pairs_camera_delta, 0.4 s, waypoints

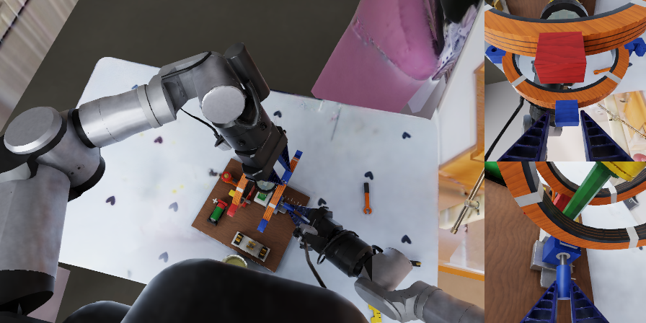R 137 133 877, -64 -42 64, 41 -89 -18, 15. L 90 31 689, 44 53 72, 48 -82 32, 34. Camera 915, 0 -37 -93

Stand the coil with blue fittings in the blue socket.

R: position x=-3 y=-2 z=+2 rotation rx=+0.0 ry=+0.0 rz=+0.5 grip=-15 | L: position x=+0 y=+0 z=+0 rotation rx=+0.0 ry=+0.0 rz=+0.0 grip=+1
